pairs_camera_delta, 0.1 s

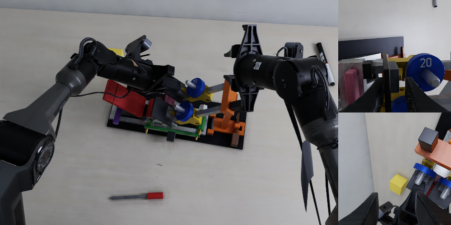R 129 -96 767, -32 -19 93, -1 98 20, 39. L 6 -66 909, 78 22 59, 63 -18 -76, 24. Camera 951, 0 -41 -91

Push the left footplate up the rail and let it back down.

R: position x=+0 y=+0 z=+0 rotation rx=+0.0 ry=+0.1 rz=+0.1 grip=+1 | L: position x=-10 y=+3 z=+16 rotation rx=-0.9 ry=-0.8 rz=-0.8 grip=+1
